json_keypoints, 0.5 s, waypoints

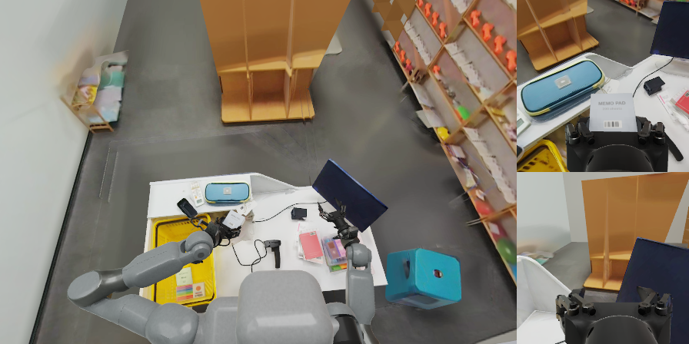R 528 -336 282, 92 25 -29, 26 -97 -2, 89. L 405 115 361, 56 -33 -76, -52 -86 -1, 75. Camera 50 -5 1488, 47 0 -88, -2 -100 -2
{"right": {"points": [416.9, -366.1, 316.9, 513.4, -282.7, 283.4, 541.9, -388.3, 281.2]}, "left": {"points": [337.7, 154.3, 452.3, 380.2, 74.5, 360.2, 429.3, 155.5, 361.4]}}

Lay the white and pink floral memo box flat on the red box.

{"left": {"points": [335.7, -1.7, 373.0, 356.7, -89.5, 289.4, 402.7, -60.9, 288.4]}}
